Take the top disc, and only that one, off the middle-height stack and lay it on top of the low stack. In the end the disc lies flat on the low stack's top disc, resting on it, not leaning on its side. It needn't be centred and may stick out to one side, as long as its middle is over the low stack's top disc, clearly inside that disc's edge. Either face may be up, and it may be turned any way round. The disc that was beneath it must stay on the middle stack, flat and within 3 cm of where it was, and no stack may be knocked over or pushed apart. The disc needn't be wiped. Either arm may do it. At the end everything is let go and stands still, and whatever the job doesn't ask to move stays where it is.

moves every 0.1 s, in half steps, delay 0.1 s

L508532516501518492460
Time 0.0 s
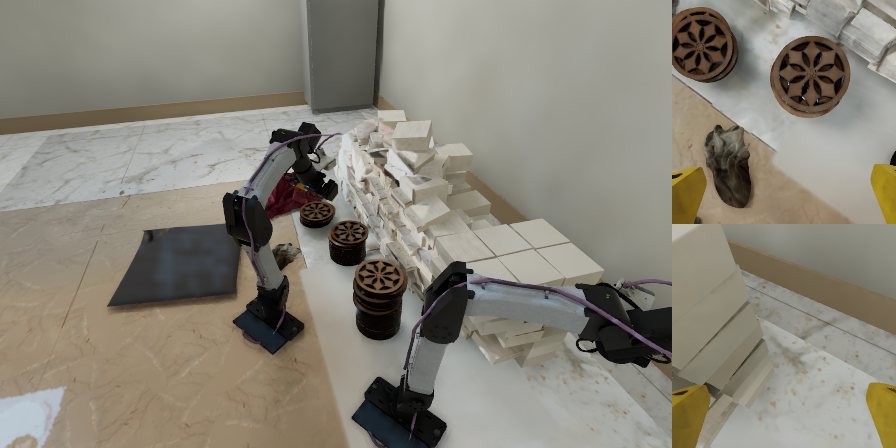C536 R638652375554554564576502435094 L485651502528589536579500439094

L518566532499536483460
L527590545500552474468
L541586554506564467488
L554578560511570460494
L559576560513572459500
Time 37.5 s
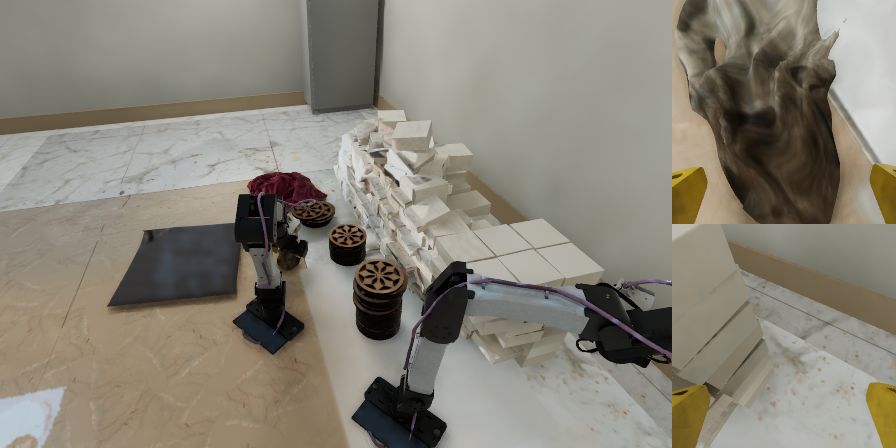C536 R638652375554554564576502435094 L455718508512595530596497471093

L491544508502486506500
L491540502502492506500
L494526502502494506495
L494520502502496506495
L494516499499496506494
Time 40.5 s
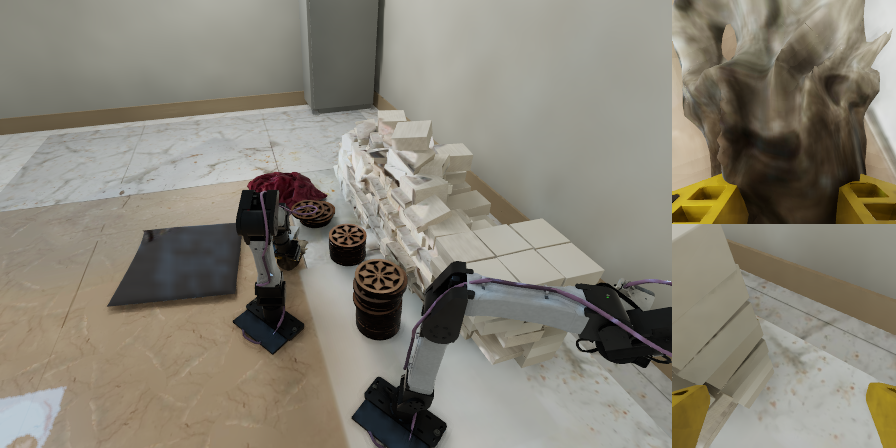C536 R638652375554554564576502435094 L454725509507595532598500479038

L500500500500500500494
L500500500500500500495
hold
hold
hold
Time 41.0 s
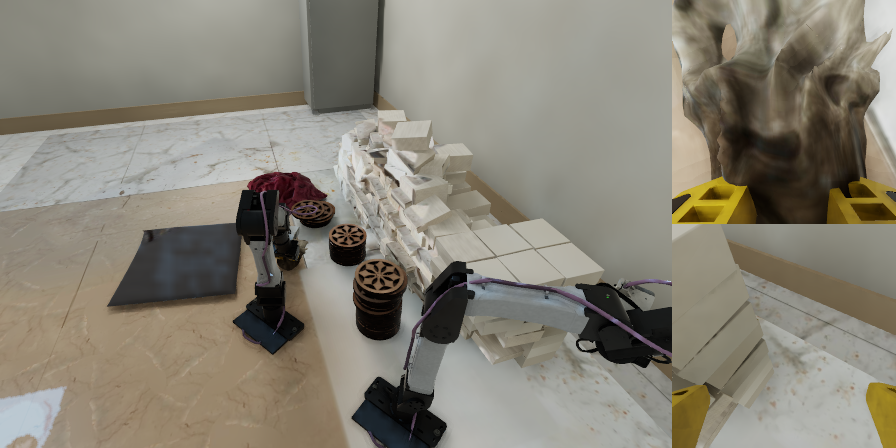C536 R638652375554554564576502435094 L454725509507595532598500479031

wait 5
L500504500
L500508500
L500512500
L500516500
L500514497499500498495
L499514496497500500495
L499514493497500500490
L499514493496500501490
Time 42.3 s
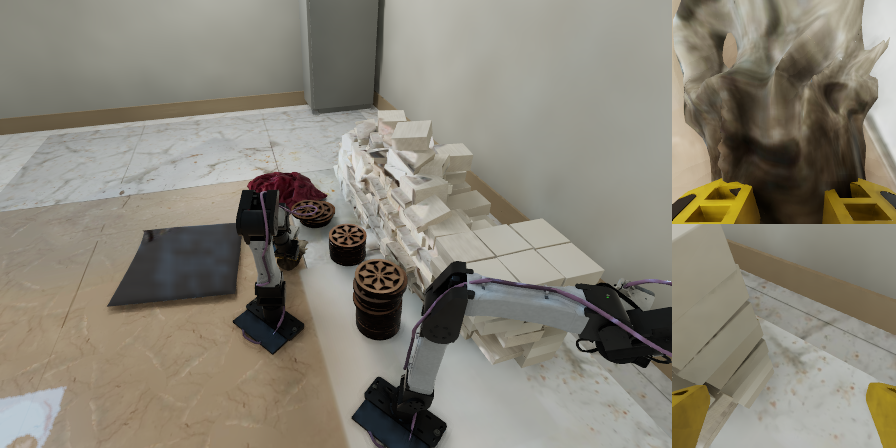C536 R638652375554554564576502435094 L454725510507594534598500479025

L498514491496500501490
L497514490494500502491
L498514488494500502492
L497514487493500501494
L497508484491500502495
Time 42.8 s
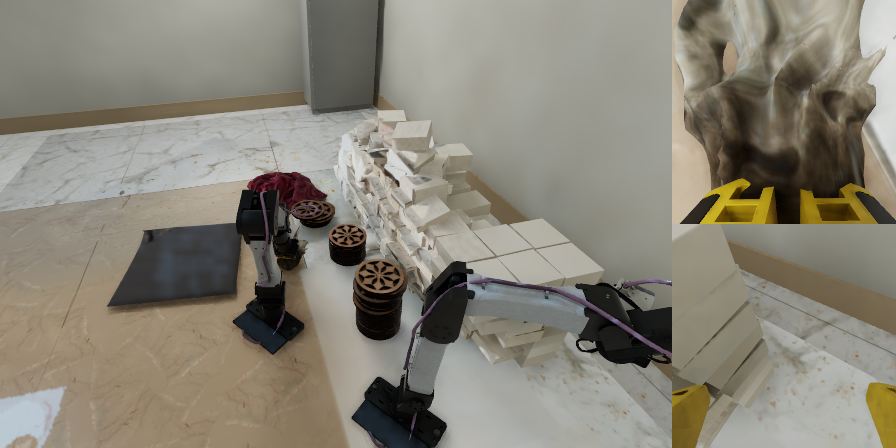C536 R638652375554554564576502435094 L454725511508593535598500479007

L497508484491500502495
L496508483493500503500
L496506483493500503500
L496508483493500503500
L496506483493500503500
L496506483493500503505
L495508484493500503500
L493508482493500503500
L493506482493500503500
L496506483493500503500
L496506485494500502500
L497506487494500502500
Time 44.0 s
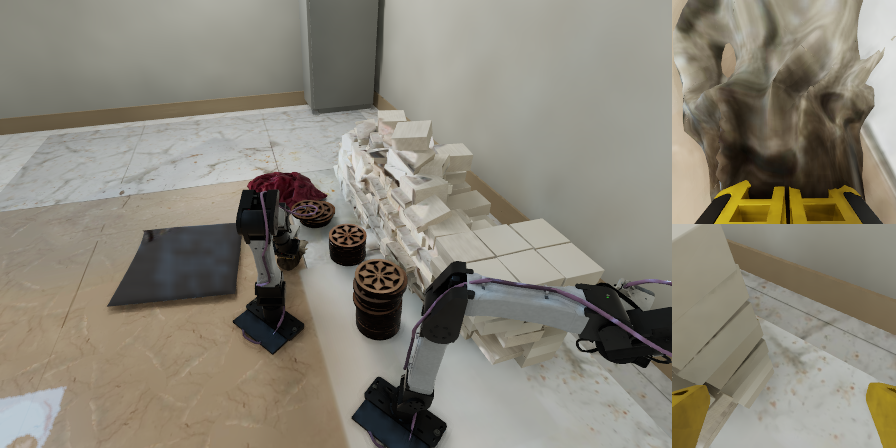C536 R638652375554554564576502435094 L455725511508593535598500479000

L497506487493500501500
L497506487493500501500
L497504487
L497506487
L498506488
L500504490
L500506490
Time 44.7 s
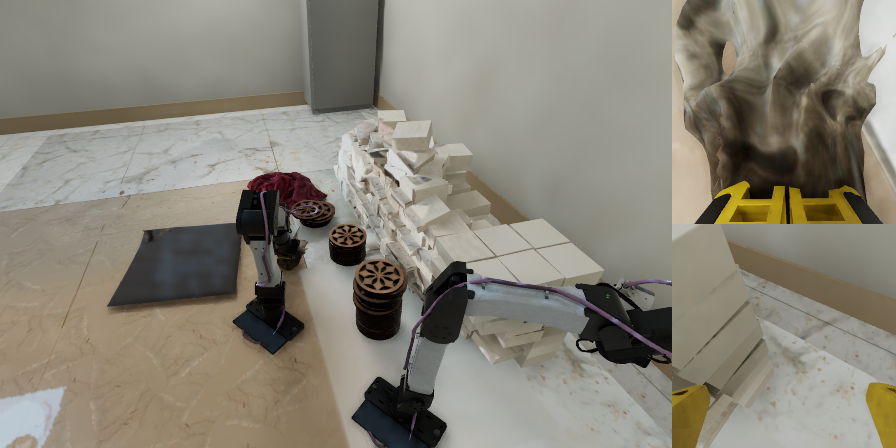C536 R638652375554554564576502435094 L454725511507593535598500479000

L500504490
L500506490
L500506490
L500506490
L500504490
L501478494494500499514
L502450499494500499509
L511434527505506496530
L524418568521512491523
L537420619541518487514
L548430644547520485500
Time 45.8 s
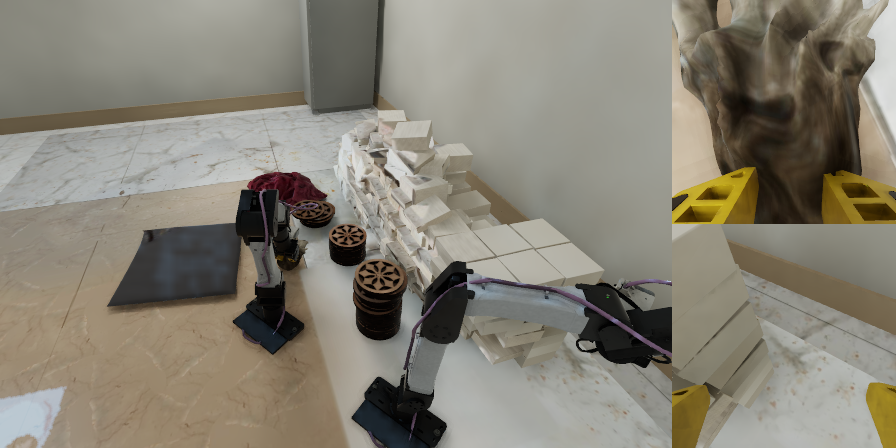C536 R638652375554554564576502435094 L453722507505597524598501478033

L557452652547522482500
L564458662550524480500
L568456669556526477500
L570454675559526478500
L564462662555520479500
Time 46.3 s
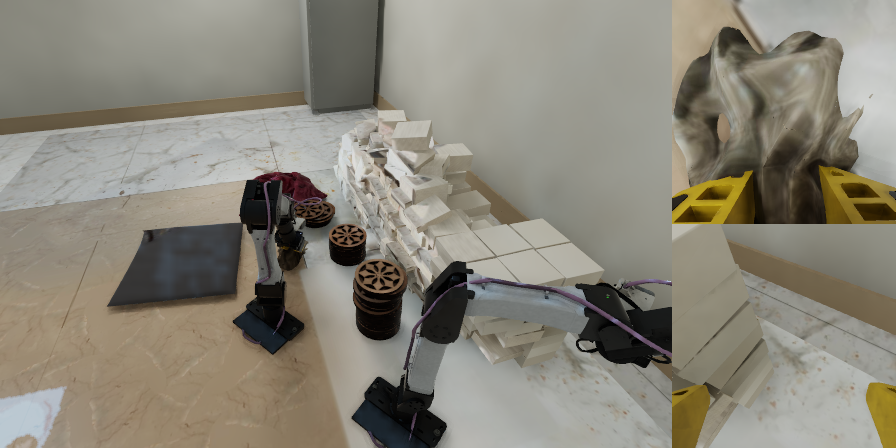C536 R638652375554554564576502435094 L459724521511595531595500469033

L559470645550516482500
L550474619545512482500
L542484592537510485500
L532484562530508486500
L524484540524508488500
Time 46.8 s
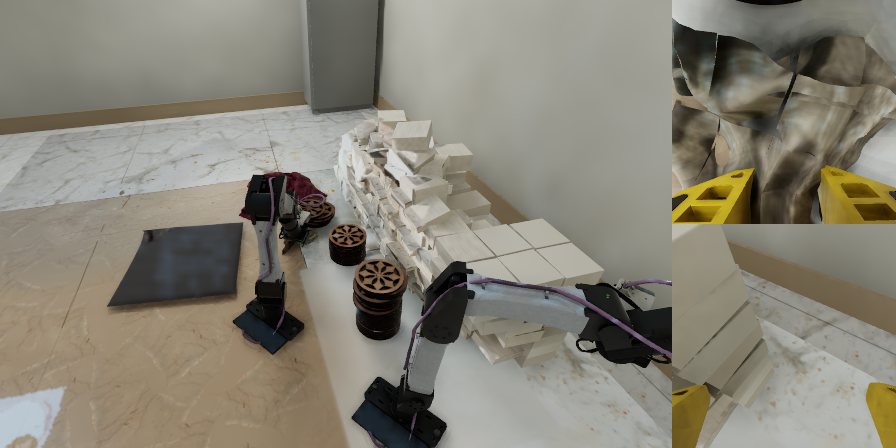C536 R638652375554554564576502435094 L463725535515589542593501464033

L517486517520518489500
L513486503517528489500
L511486488514538489500
L506484479511542488500
L504484473510544490500
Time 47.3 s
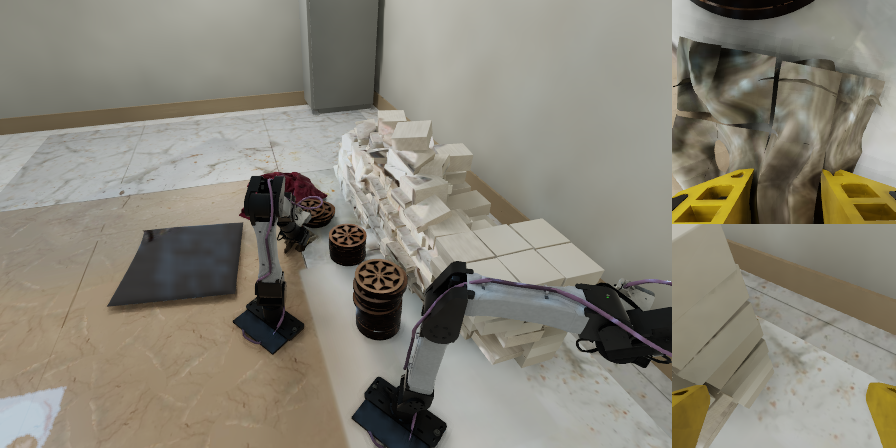C536 R638652375554554564576502435094 L463725534521586546590501456033

L506484472508544491500
L508484478509540492500
L512484483509536492500
L515484493509526492500
L516484500509518492500
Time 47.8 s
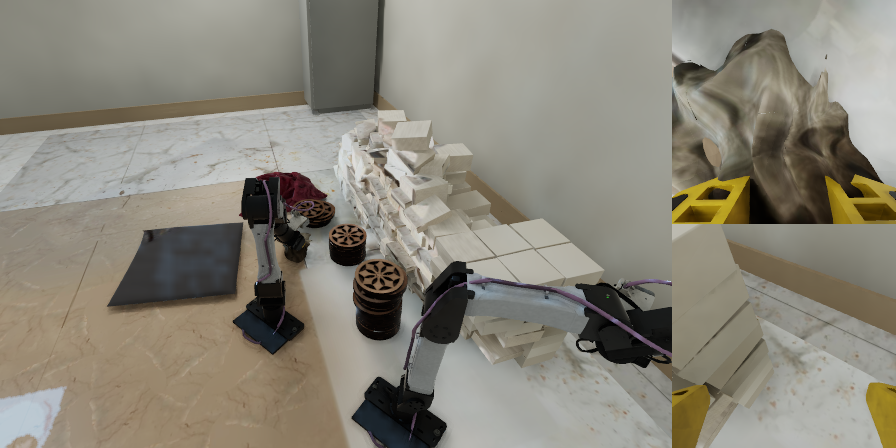C536 R638652375554554564576502435094 L460725528531586540580500439033

L515484506509512492500
L515484509508510491500
L514484511508508491500
L514484511508506491500
L513484513508504491500
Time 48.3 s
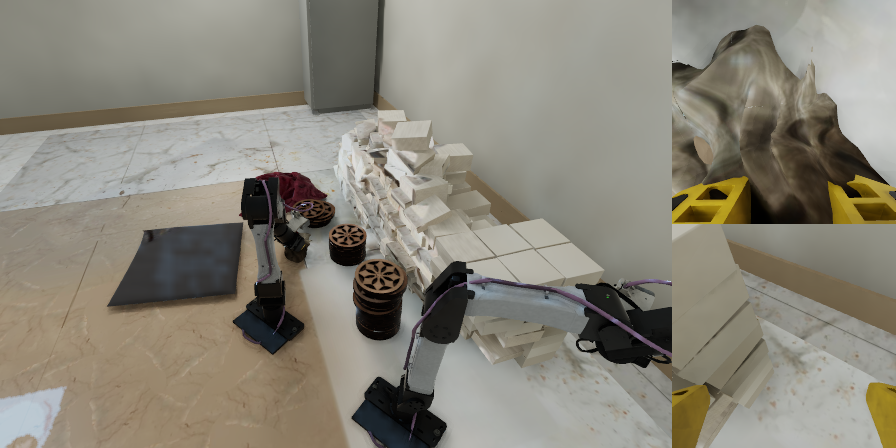C536 R638652375554554564576502435094 L461725527532586539577500436033

L511486514509504492500
L509486514508502494500
L507486515507502497500
L503488516509500498500
L501488517507500499500
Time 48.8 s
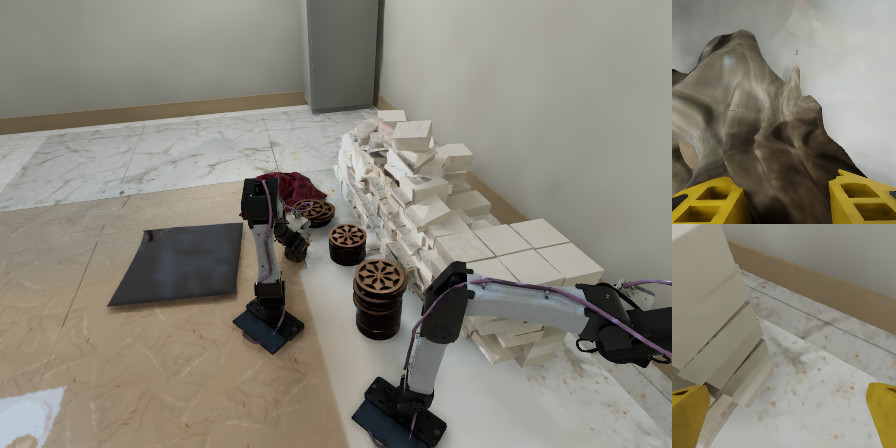C536 R638652375554554564576502435094 L462725526536585537575497434033

L498488517508500501500
L498488517508498501500
L498490517508498501500
L499490514506498501500
L498492510
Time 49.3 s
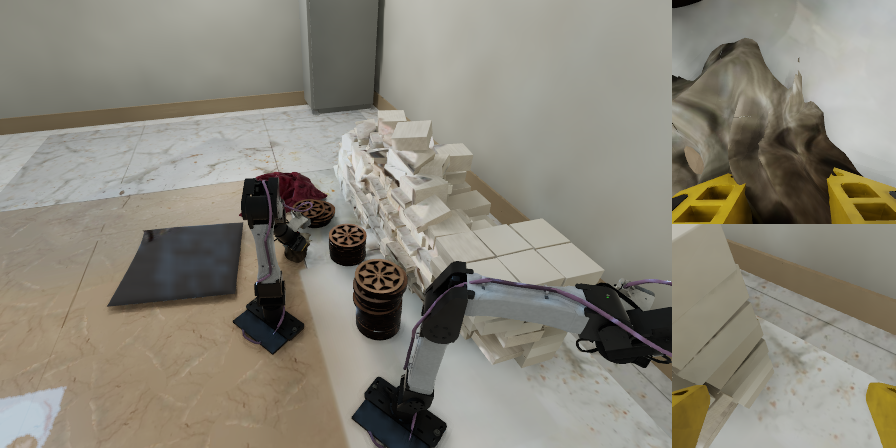C536 R638652375554554564576502435094 L463724527537584539575498434033

L499494506
L499494506
L499494506
L499496506
L498496504
L498496504
hold
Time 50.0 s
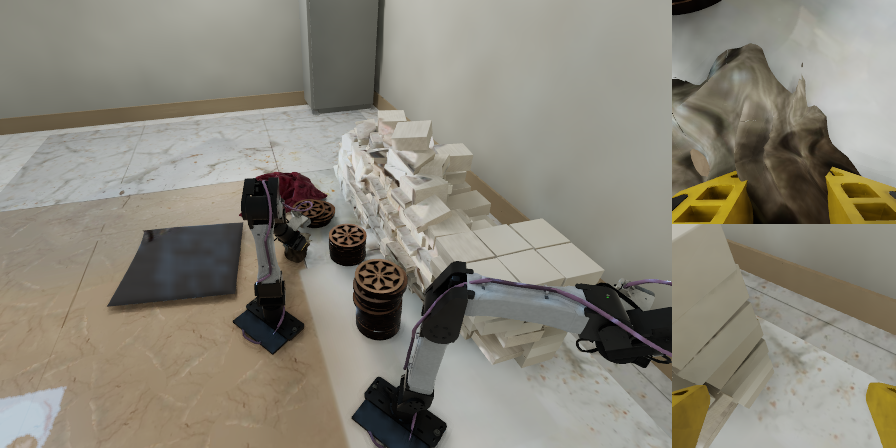C536 R638652375554554564576502435094 L462724528537584540575499434033

hold
hold
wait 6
L499502498498500501495
L499502498498500501495
L500502497500500500493
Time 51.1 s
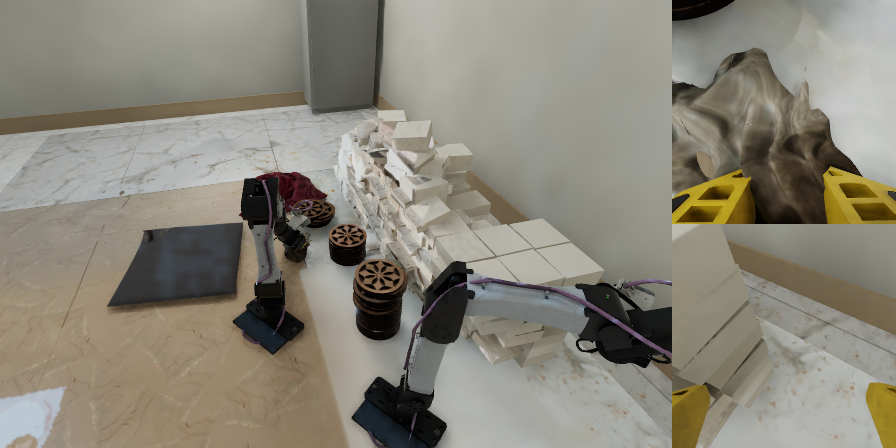C536 R638652375554554564576502435094 L462723528536584541575499434030

L500502497500502500493
L500502497500502500493
L500502497500502500493
L500502497500500500493
L500502497500500500493
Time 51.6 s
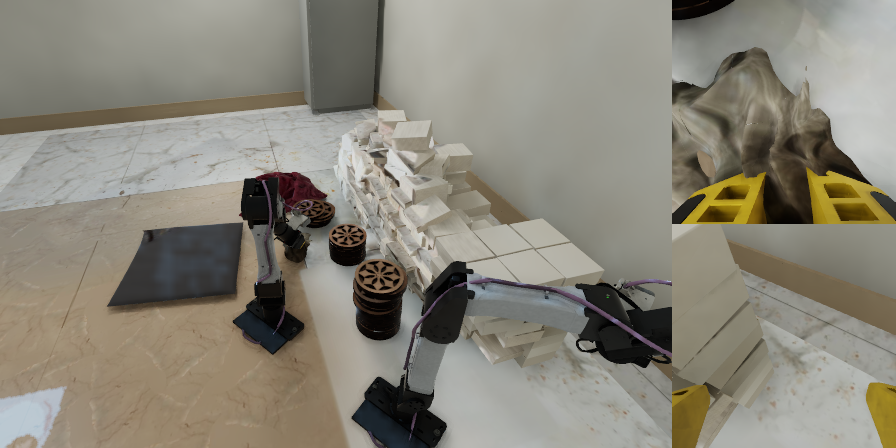C536 R638652375554554564576502435094 L462723528536584541576499434018

L500502497500500500493
L500502497500500500494
L502502499500500500495
L502502499500500500495
L500502497500500500495
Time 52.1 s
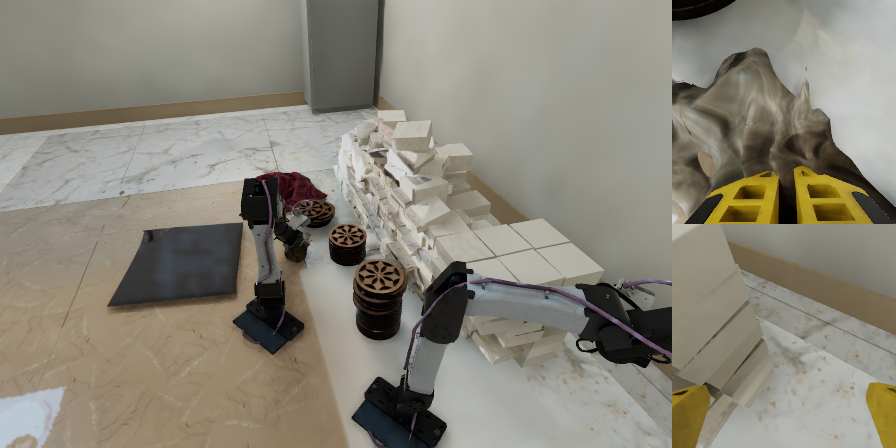C536 R638652375554554564576502435094 L462723528536584541576499434004

hold
hold
hold
hold
L501500502500500500506
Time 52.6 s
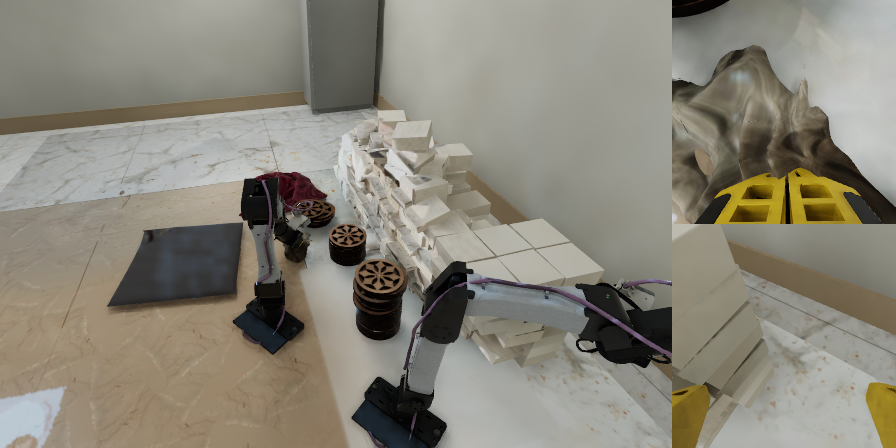C536 R638652375554554564576502435094 L462723528536584541576499434000

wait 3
L492500493500506500500
L486500483500514500500
L479500471500522500500
L475500456497530497500
L488500460496526495500
L502500468496520495500
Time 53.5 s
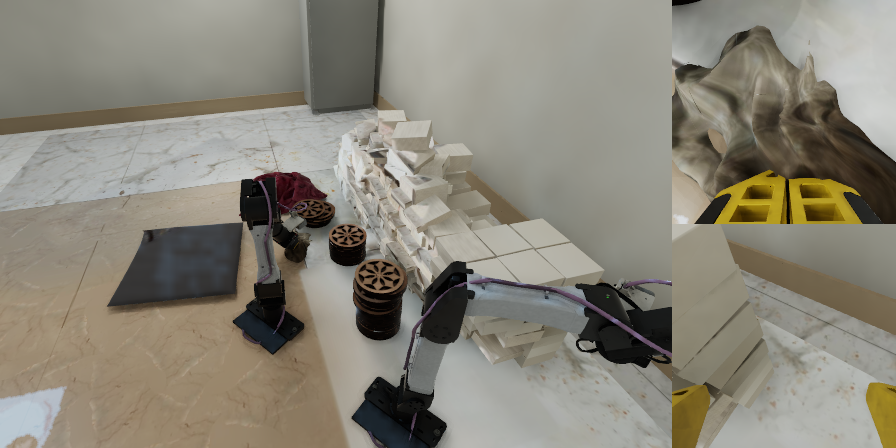C536 R638652375554554564576502435094 L457723526537584539571502429000

L514500479496514495500
L513498484497508493500
L511500486497506493500
L511500486497506493500
L508500488495504494500
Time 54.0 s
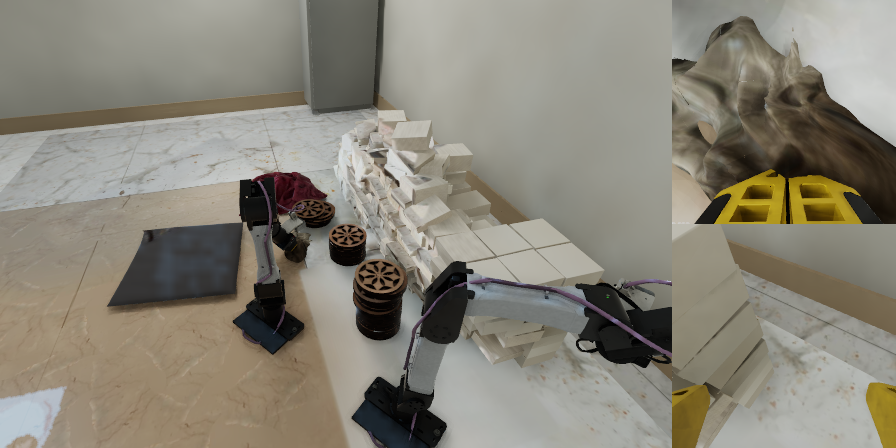C536 R638652375554554564576502435094 L457723524539584537566502425000

L505500491
L502500496
hold
hold
L497498503
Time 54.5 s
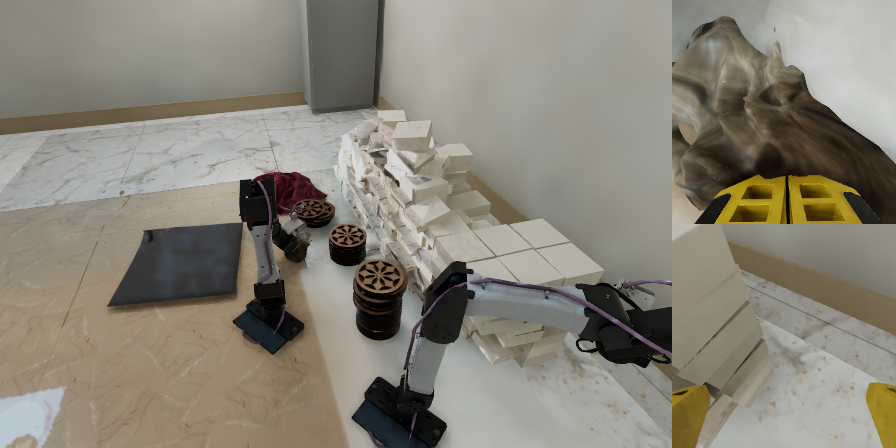C536 R638652375554554564576502435094 L459724522542584534565498424000

L497498503
hold
L498498504
L498498504
hold
L498498504
L500480503501500502540
L500462503501500502540
L507456518510480497540
L515460531516462492540
L524480542520446489540
L528500547520438486528
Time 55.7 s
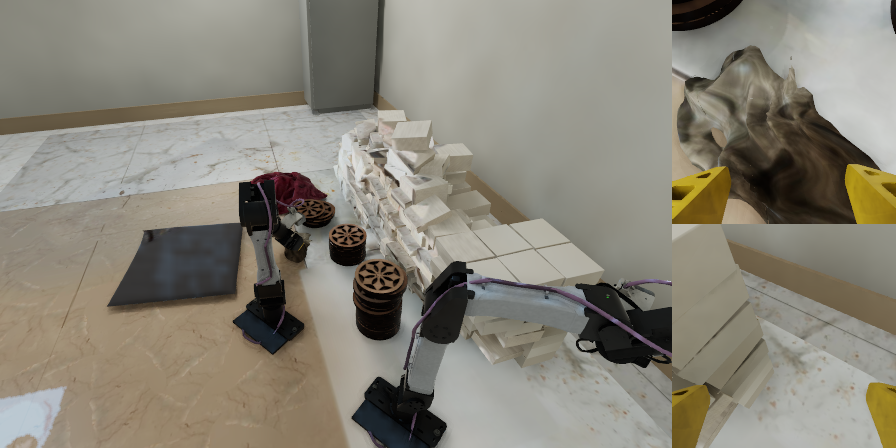C536 R638652375554554564576502435094 L460717524541581543571501430073

L521510560523432487513
L513508570527426486505
L506506577533422486500
L502512578534420485500
L497516582528438490500
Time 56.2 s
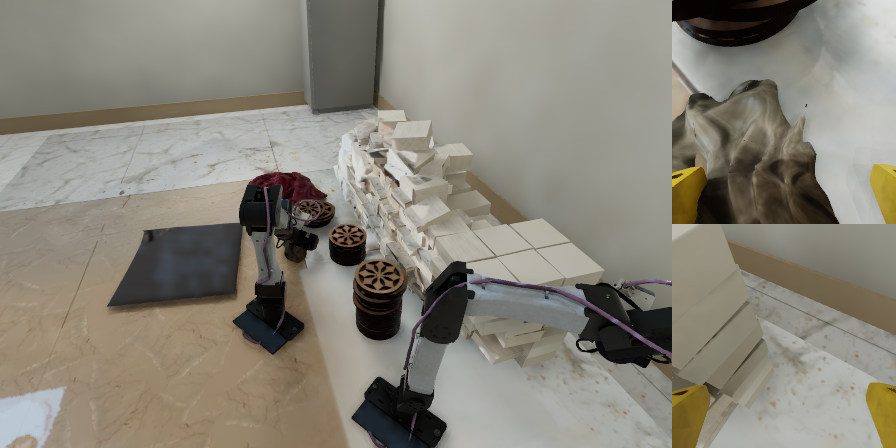C536 R638652375554554564576502435094 L467721531529573562591499458094

L492510589523456494500
L491500582519472495500
L496502568513482497500
L496506539507486499500
L498506523506490501500
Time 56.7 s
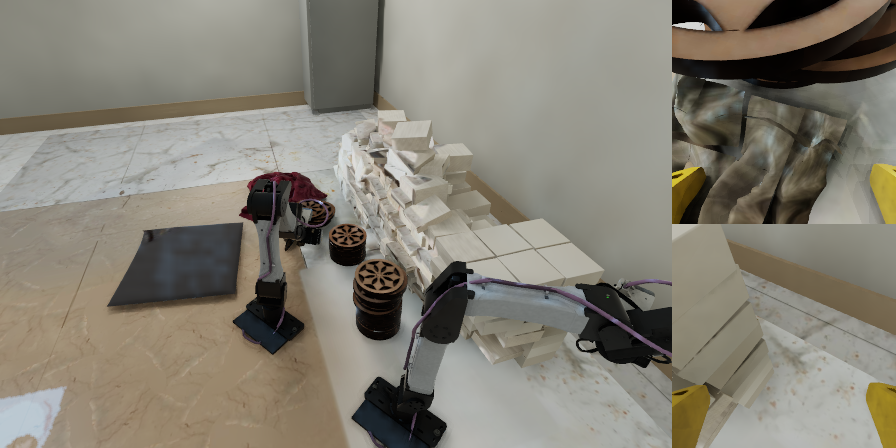C536 R638652375554554564576502435094 L468723543519566573597499475094

L496506514503492500500
L496506511503492500500
L496506511504492502500
L498506510504494502500
L496504508501494502500
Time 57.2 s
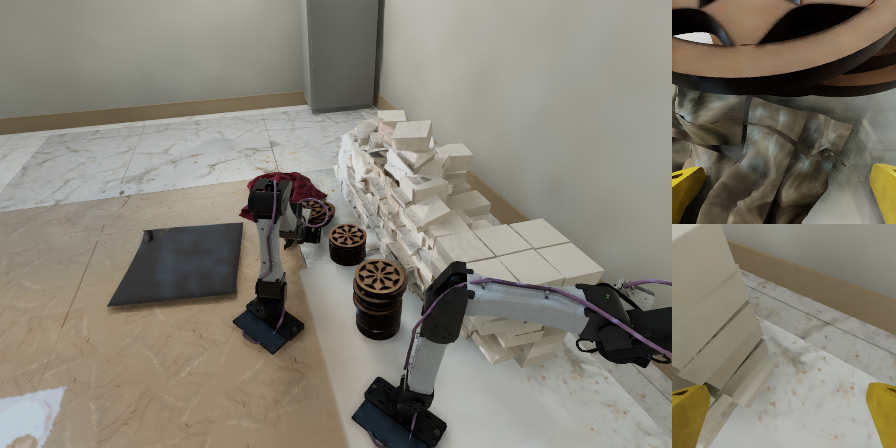C536 R638652375554554564576502435094 L468723545518565574597499477094

L498504504
L500504500
L500504497
L500504497
L500504497
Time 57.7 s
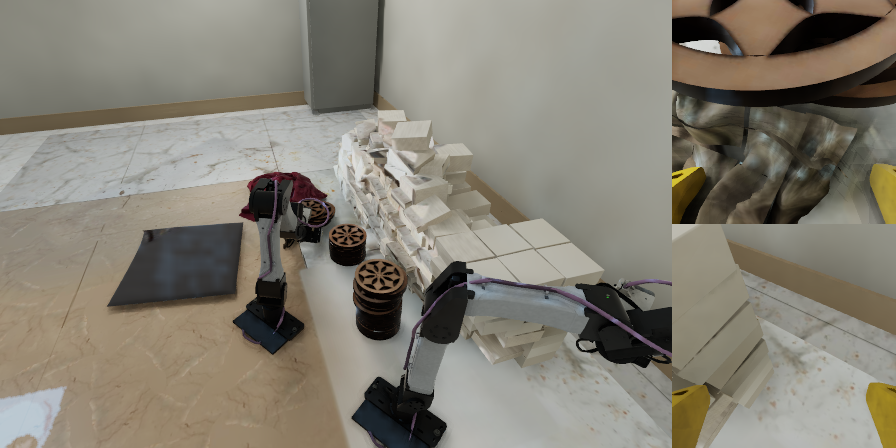C536 R638652375554554564576502435094 L468723546516564575598499480094

L500504497
L500504497
L500504497
L500504497
L500504497
L499504496500500500495
L499504496500500500495
L499504496500500500490
L502504496500500500490
L502502496499502498490
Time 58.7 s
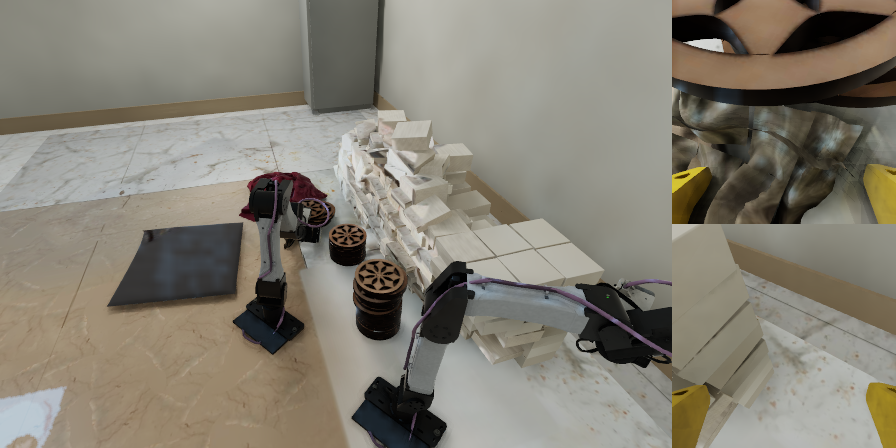C536 R638652375554554564576502435094 L467723546515564575598500481084

L502502496499502498490
L502502496499502498490
L503502495499502498490
L503504495499502498490
L502504496499502498490
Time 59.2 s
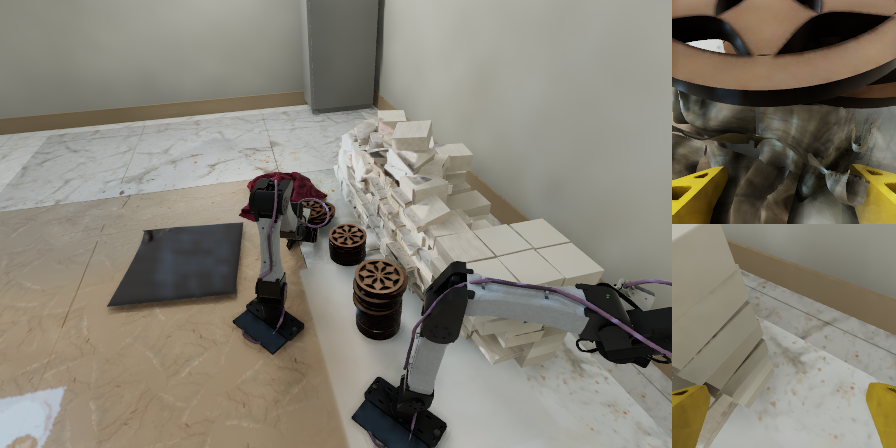C536 R638652375554554564576502435094 L467723546515564575598500481066

L502504496497502500490
L502504496497502500490
L502504496497502500490
L502504496498500501490
L500502497498500501490
